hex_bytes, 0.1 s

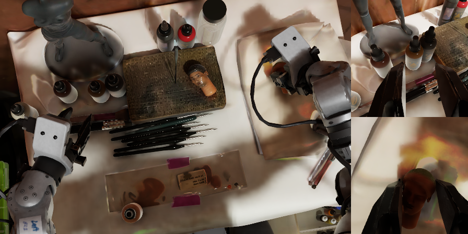R 206 844 230, -25 91 34, 82 0 58, 34. L -165 755 126, 28 48 83, 95 -2 -30, 31. Camera 870, 0 99 16, 100 0 0

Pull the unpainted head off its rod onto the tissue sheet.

800800800800800800FFF7E577F8298537F87D68A8
